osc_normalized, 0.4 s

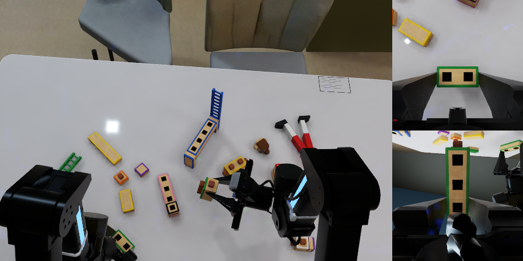R 341 -69 171, 31 94 -16, -95 30 -9, 31. L 247 163 51, 37 -26 -89, -71 -70 -9, 63. Camera 6 -11 1023, 50 -2 -86, -4 -100 1

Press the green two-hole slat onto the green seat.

[0.000, 0.000, 0.000, 0.000, 0.000, 0.000, 1.00, 0.061, 0.234, 0.028, 0.666, 0.090, -0.262, 0.47]
